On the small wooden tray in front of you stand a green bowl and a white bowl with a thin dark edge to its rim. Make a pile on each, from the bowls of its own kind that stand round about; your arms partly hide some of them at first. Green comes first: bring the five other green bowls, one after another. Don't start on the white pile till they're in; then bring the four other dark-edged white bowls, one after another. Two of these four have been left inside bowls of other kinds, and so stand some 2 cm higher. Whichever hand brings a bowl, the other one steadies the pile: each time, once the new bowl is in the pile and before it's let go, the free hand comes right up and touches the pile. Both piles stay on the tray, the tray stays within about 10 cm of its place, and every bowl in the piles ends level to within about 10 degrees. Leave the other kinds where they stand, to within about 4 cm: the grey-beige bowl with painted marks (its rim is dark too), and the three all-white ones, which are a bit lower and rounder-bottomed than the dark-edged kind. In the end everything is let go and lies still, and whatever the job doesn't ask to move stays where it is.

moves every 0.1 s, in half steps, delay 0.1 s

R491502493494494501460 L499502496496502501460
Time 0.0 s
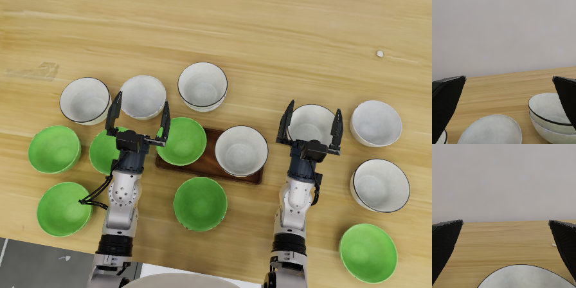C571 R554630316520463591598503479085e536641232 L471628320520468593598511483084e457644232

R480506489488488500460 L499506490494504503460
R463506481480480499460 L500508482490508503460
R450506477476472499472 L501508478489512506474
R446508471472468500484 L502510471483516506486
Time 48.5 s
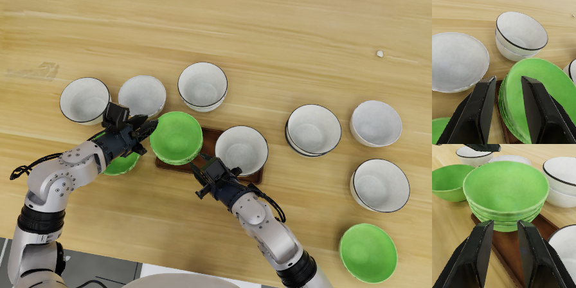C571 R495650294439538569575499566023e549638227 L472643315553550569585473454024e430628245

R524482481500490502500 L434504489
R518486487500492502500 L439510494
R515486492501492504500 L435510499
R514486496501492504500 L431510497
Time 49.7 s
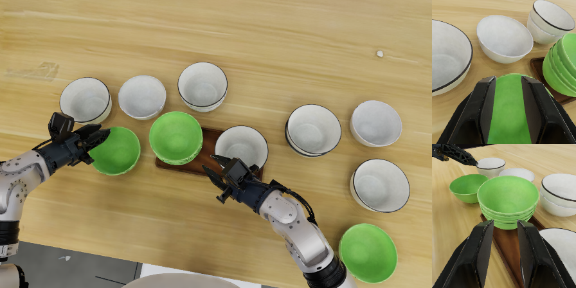C571 R501642291428533561565501576023e557634225 L447648312554550567584472453024e421621237

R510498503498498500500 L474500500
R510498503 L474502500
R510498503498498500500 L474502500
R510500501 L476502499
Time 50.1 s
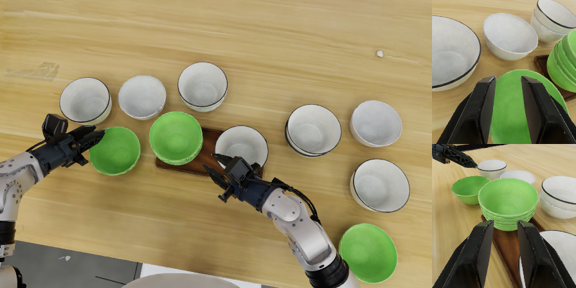C571 R501641292426532560563501577023e558634226 L444648311554550567584472453024e420620236

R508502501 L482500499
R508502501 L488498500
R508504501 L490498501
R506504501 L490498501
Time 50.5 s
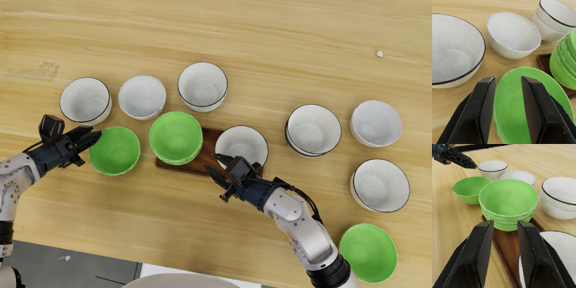C571 R502640292426532559563501578023e558633226 L442649311554550567584472453024e420620236

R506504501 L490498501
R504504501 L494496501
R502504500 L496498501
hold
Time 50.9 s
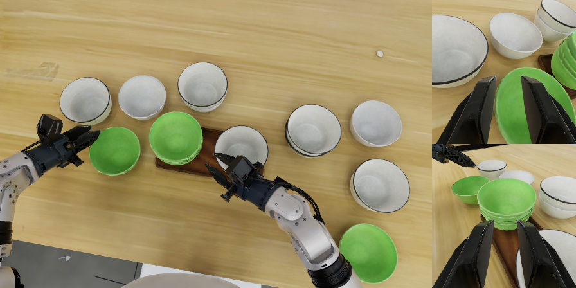C571 R502641292426532559563501578023e559633226 L441649311553550568584473454024e420620236

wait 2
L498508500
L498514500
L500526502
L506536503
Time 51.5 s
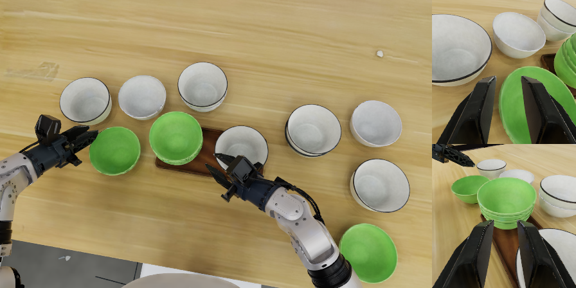C571 R502641292426533559563501578023e559633226 L440650312553551568585473455024e420620236

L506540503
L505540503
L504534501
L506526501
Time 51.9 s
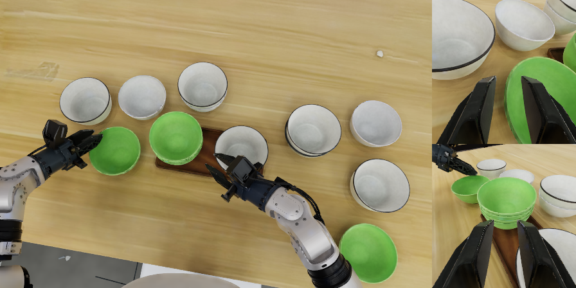C571 R502641292426533559563501578023e559633226 L440656312553551568585473455024e422622237

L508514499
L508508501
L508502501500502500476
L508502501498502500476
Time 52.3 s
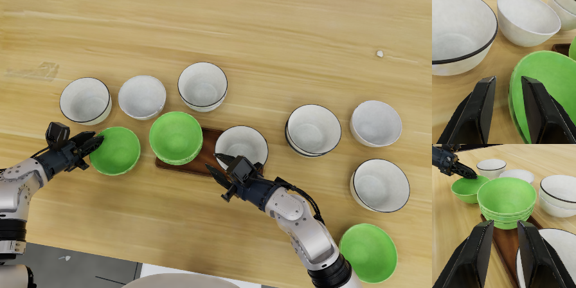C571 R502641292426533559563501578023e559633226 L440658312552551569585473455018e423623237

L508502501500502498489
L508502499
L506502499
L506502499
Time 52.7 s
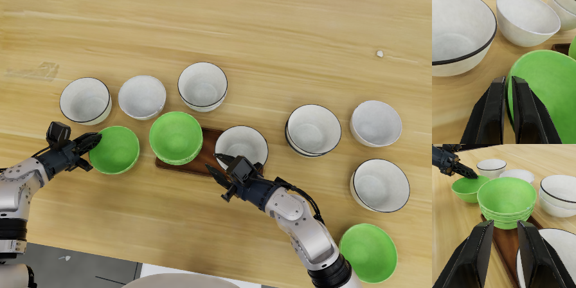C571 R502641292426533559563501578023e559633226 L440659312553551568585473455006e423623237

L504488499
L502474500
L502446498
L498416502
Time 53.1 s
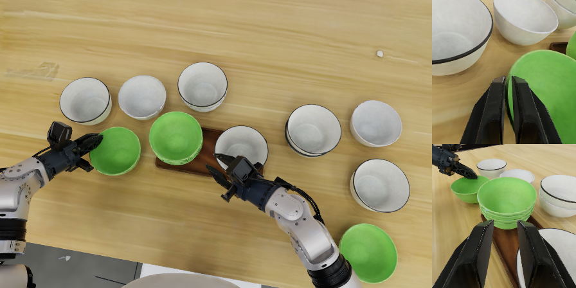C571 R502641292426533559563501578023e559633226 L441657311553552567585473455006e422623237

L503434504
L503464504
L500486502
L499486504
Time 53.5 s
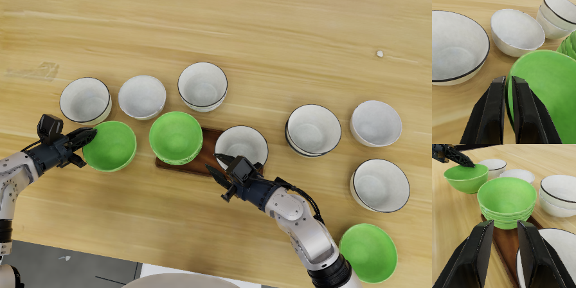C571 R502641292426533559563501578023e559633226 L441650311553552567585472454006e420619237

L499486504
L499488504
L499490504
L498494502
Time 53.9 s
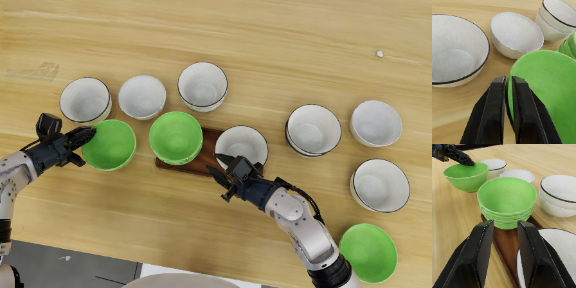C571 R502641292426533559563501578023e559633226 L441648312553551567585472454006e420619237

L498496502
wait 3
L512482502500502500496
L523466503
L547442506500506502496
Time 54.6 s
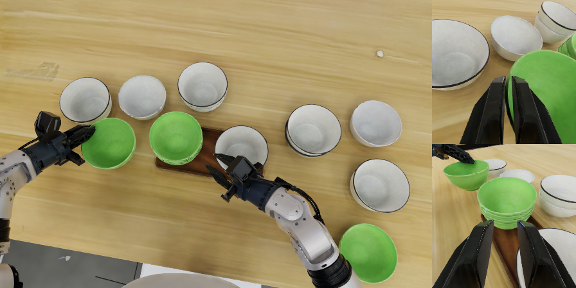C571 R502641292426533559563501578023e559633226 L441646312553551568585473454006e420618237

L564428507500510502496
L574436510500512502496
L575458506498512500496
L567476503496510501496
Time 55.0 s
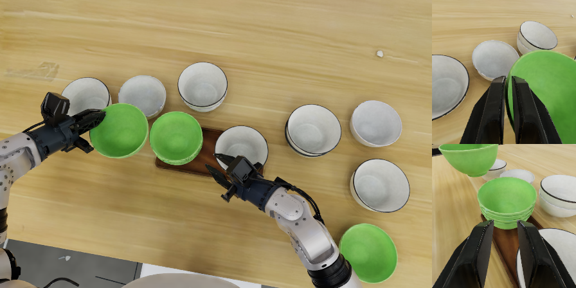C571 R502641292426533559563501578023e559633226 L452633315556549566582475449006e420616243

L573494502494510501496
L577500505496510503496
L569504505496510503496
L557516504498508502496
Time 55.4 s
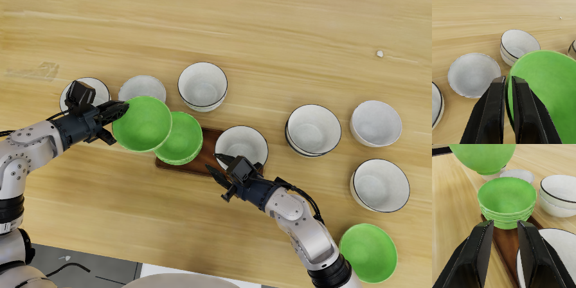C571 R502641292426533559563501578023e559633226 L464629317560549563579475444006e424617250

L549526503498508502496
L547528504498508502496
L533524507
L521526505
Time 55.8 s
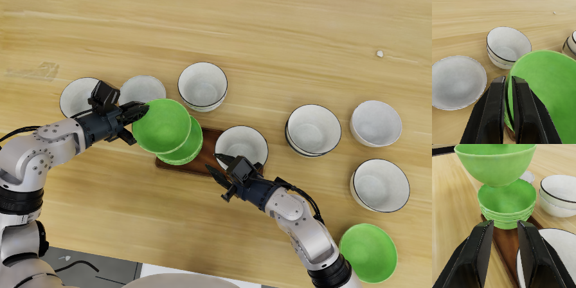C571 R502641292426533559563501578023e559633226 L473633317563551559576475440006e427619253

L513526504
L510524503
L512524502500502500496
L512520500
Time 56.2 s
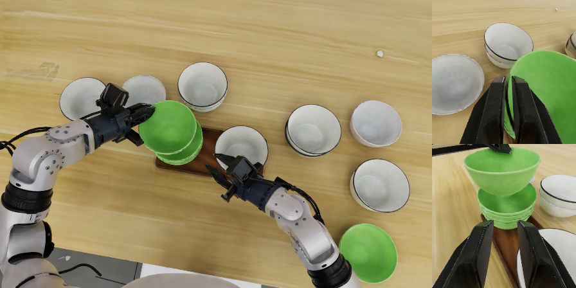C571 R502641292426533559563501578023e559633226 L475636318562551559576476440006e429621253

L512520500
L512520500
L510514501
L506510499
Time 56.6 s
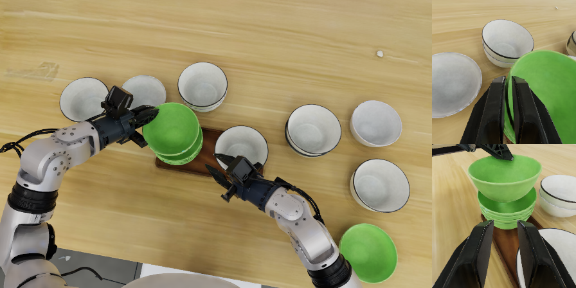C571 R502641292426533559563501578023e559633226 L476639318563551559576476440006e429622253

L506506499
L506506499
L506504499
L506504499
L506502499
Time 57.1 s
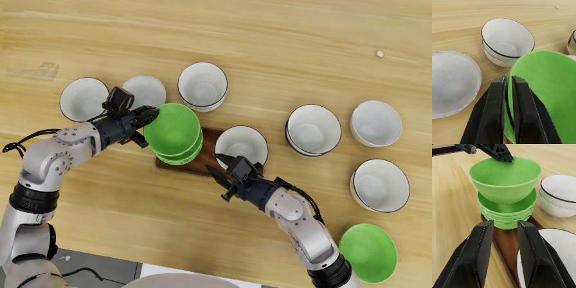C571 R502641292426533559563501578023e559633226 L476639318563551559576476440006e430622253

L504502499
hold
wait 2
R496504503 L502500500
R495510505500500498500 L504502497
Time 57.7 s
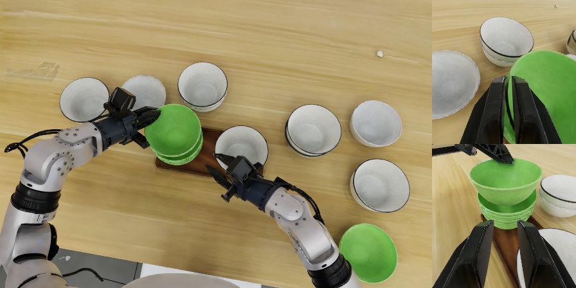C571 R502641292426533559563501578023e558633226 L476640318563551559576476440006e430622253

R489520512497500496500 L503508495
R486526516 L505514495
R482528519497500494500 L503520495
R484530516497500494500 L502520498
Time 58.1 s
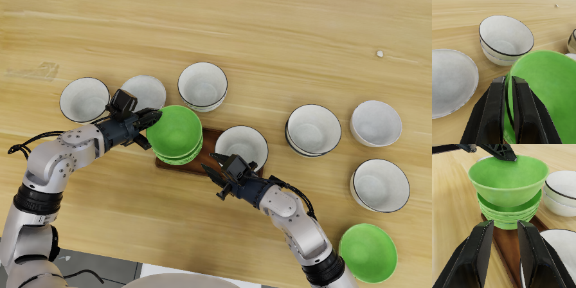C571 R500644293426534558563503578023e557634227 L477641318563551559576476440006e430623252

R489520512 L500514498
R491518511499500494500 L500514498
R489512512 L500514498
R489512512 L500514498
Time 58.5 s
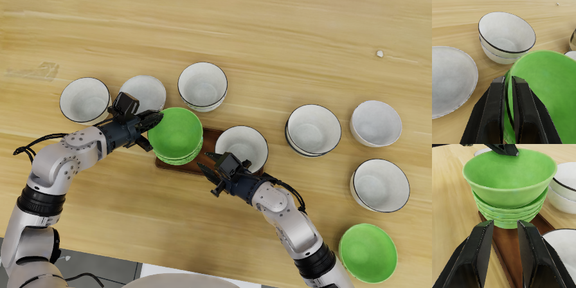C571 R498648295427537557562502578023e555635229 L477643318563551559576476440006e430624252

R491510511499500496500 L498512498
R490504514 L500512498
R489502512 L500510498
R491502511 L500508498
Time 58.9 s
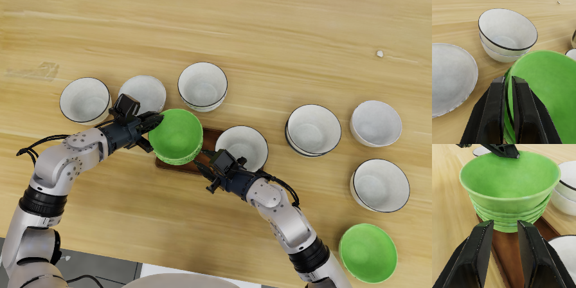C571 R496649296427538557562502578023e553635231 L477645318563551559576476440006e430625251

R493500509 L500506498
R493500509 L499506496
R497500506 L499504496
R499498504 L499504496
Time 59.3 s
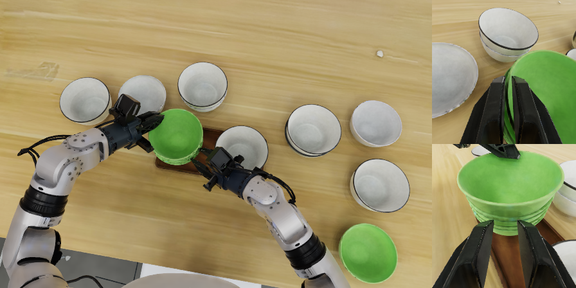C571 R494650297428539557562502578023e552635233 L477645318563550559576476440006e431625251

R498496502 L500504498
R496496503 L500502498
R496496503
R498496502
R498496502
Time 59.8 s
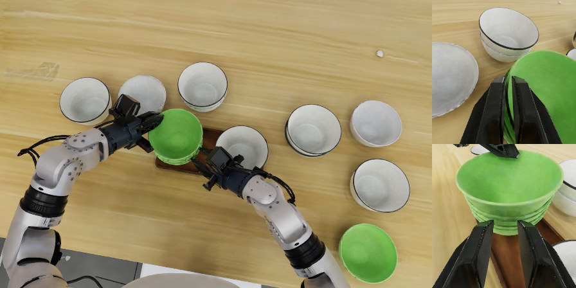C571 R494650298428539557562502578023e552635233 L477645318563550559576476440006e431625251

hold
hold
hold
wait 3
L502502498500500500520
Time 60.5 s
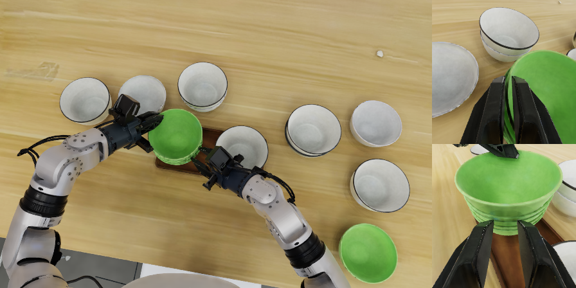C571 R494650298428540557563501578023e552635233 L477645318563551559576476440006e431625251

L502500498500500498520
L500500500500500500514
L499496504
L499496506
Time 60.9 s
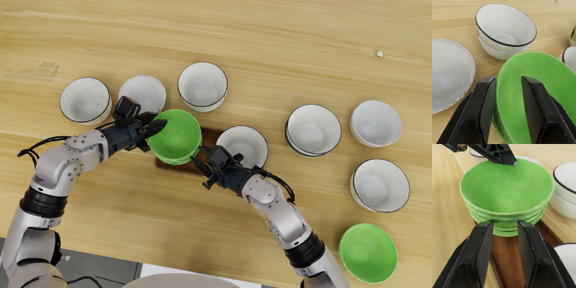C571 R494650298428539558563501578023e552635233 L477646317564551558575475439024e430625251

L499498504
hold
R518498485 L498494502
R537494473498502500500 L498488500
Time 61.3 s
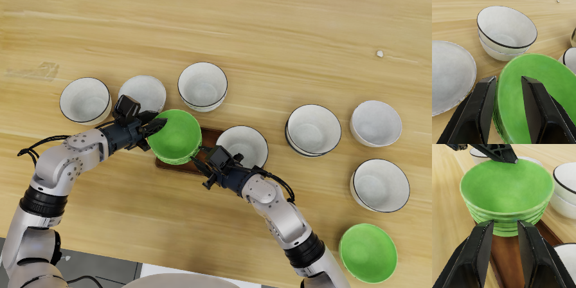C571 R494650298428539558563501578023e553635232 L477645317563551558576475439024e430625251

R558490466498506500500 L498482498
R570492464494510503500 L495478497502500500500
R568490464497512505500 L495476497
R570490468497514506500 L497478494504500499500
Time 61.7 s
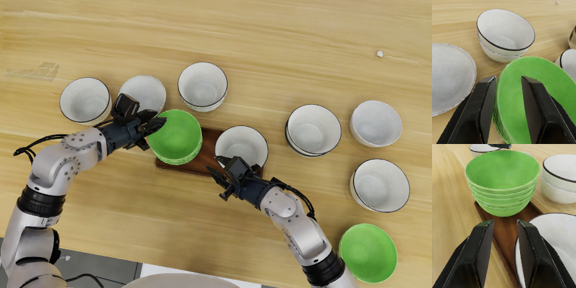C571 R504649292430540559565502576023e558634225 L477643317563551558576476439024e430624251

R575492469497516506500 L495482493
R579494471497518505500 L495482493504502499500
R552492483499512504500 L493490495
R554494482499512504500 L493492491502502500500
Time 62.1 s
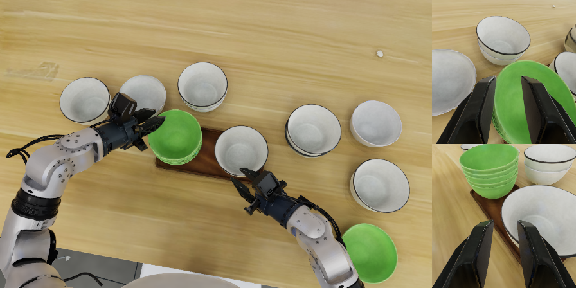C571 R516649286434540564572506569023e563631213 L477640316564549559575477438024e429623251

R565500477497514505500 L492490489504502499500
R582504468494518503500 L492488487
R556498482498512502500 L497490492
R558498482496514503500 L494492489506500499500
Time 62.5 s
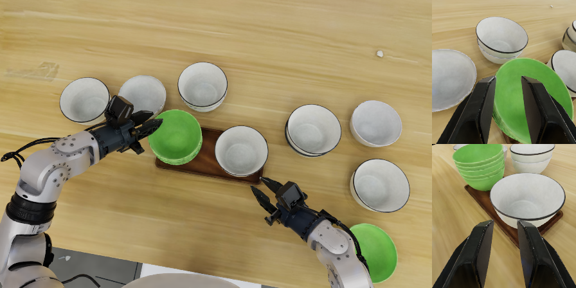C571 R526648282438539568576509564023e565628205 L476639314565549559574478437024e428623249

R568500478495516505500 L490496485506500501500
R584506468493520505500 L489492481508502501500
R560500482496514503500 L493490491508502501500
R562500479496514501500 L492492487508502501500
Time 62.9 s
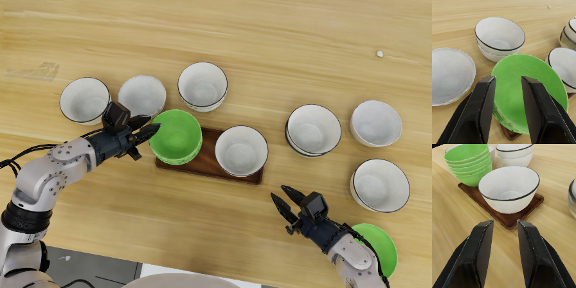C571 R536648277443539572581513557023e565624198 L475638311565547560574480436024e426624246

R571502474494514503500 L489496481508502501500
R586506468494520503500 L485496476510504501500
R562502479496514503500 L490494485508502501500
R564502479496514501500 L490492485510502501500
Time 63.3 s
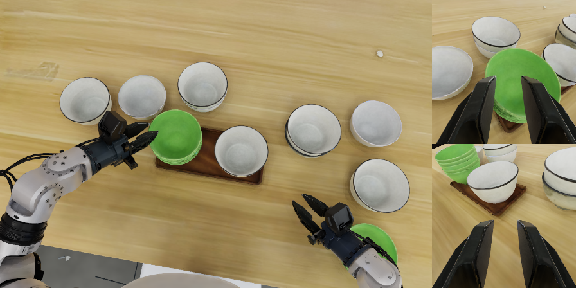C571 R547648273448539576585515551023e564621193 L474638308566545560572481434024e424624241

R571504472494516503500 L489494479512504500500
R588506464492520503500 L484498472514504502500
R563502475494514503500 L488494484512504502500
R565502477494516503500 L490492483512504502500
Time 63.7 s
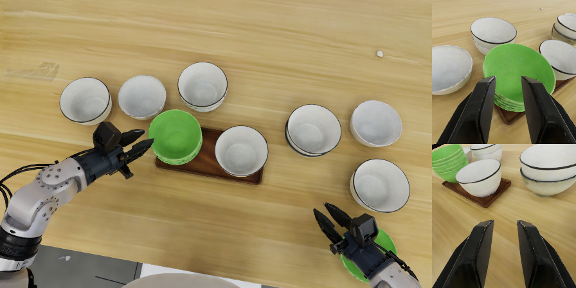C571 R557649269453539579588518544023e564619190 L472638304568541561571485431024e423624236

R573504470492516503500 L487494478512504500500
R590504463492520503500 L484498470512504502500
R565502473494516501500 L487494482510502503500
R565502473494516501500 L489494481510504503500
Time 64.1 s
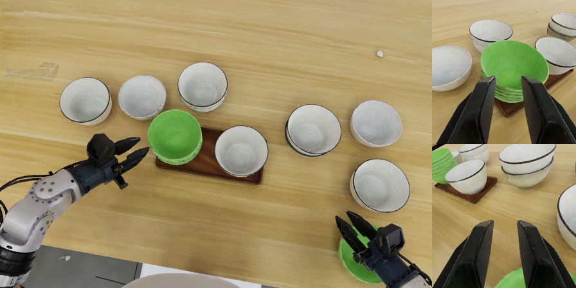C571 R568649265458540581591521537023e564618189 L470638299569537562570489429024e421623230

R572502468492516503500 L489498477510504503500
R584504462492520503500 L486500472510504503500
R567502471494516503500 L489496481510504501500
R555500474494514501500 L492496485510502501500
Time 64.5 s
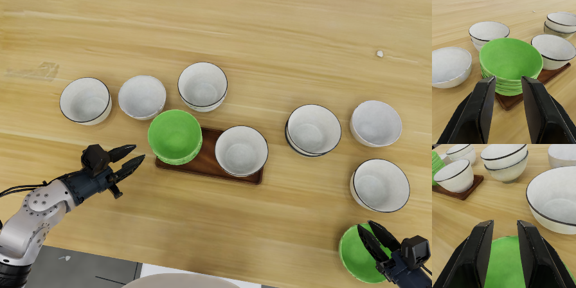C571 R578649261463541583593524529023e565617189 L469638295570535562568493427024e421623224

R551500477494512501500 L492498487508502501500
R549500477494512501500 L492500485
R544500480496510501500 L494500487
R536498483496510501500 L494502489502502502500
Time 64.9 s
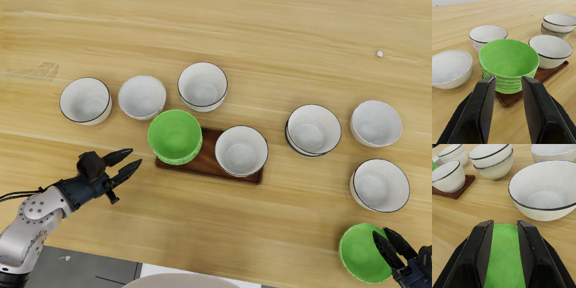C571 R584649258467542584594526524023e566616190 L468637293571532563567496426024e421622221

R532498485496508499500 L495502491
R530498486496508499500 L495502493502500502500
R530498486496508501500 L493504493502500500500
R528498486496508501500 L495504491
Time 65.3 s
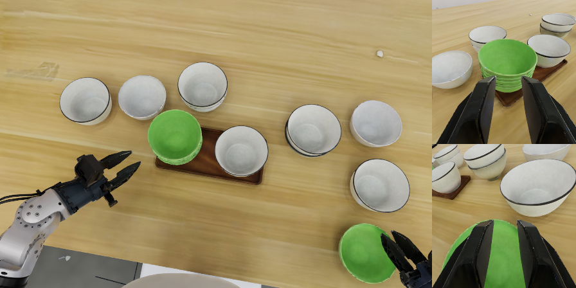C571 R588650257469542585594527521023e566616191 L467637292571531563567498426024e421622219

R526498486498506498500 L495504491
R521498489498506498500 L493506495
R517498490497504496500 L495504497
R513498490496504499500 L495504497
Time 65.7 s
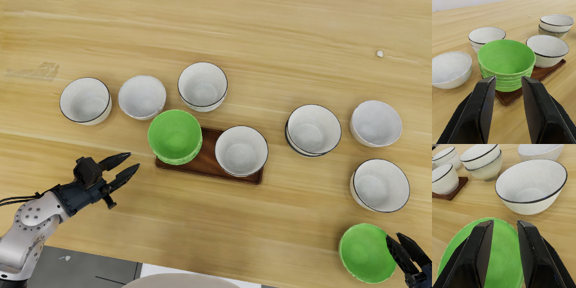C571 R590649256470542586594528520023e567616192 L467637291572530563566498425024e421622218

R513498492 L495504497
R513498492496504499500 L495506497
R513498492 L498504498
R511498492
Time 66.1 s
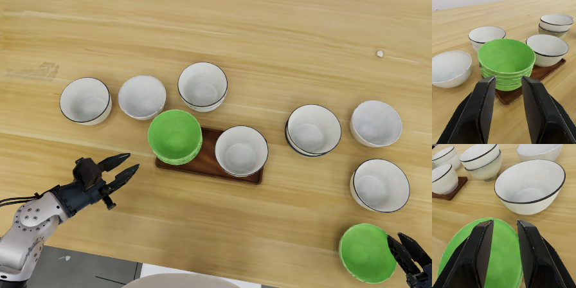C571 R590649256470542585594527519023e567616192 L467637291572530563566498425024e421622218

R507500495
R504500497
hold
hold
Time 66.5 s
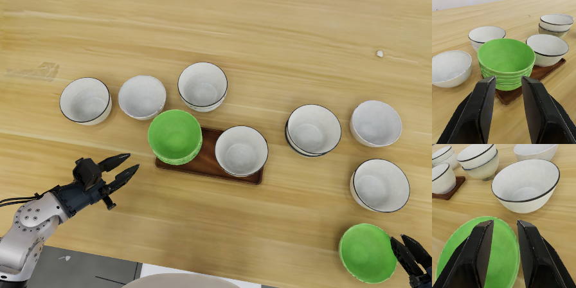C571 R591649255471543585595527518023e567616192 L467637291572530563566498425024e421622218

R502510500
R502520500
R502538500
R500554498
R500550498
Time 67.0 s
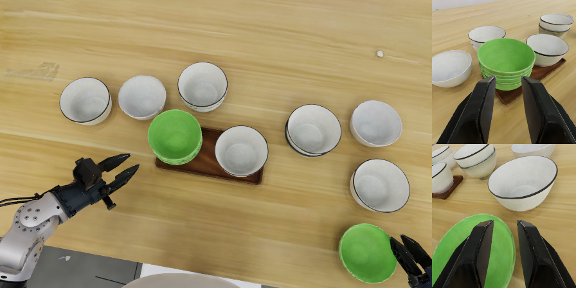C571 R592652255472542586595527517023e567617194 L467637291572531563566498425024e421622218

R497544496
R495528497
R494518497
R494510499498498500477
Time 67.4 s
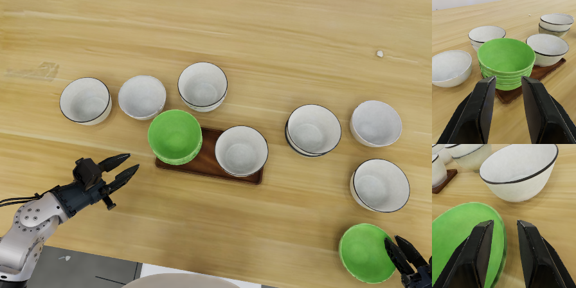C571 R593658255472543586595527517023e567620197 L467637291572531563566498425024e421622218

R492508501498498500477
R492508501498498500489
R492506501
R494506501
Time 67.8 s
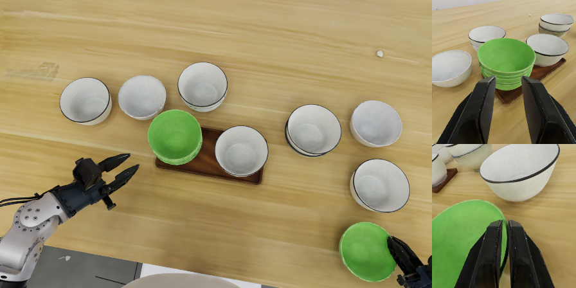C571 R593658255472543586595527517005e567620197 L467637291571531563566498425024e421622218

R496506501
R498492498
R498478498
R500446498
